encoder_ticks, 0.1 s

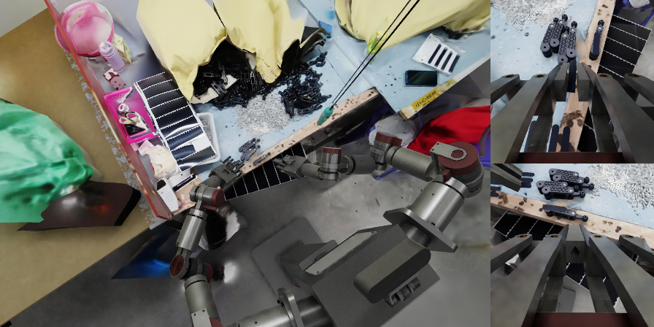R joints 139 -87 -129 -89 13 95 43, 425 -105 81, 55 15 -82, 26 -96 0, 0. L joints 36 85 -35 -50 -67 46 32, 512 40 54, 20 -64 -74, -96 -29 -1, 10. Camera 187 220 1406, 22 -15 -96, -55 -84 0
3629,1063,578,1035,2196,3126,2533,0,2452,3021,1650,1478,1286,2573,2410,10

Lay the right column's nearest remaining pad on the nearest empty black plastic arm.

3629,1063,578,1035,2196,3126,2533,0,2446,3037,1658,1493,1298,2563,2395,9
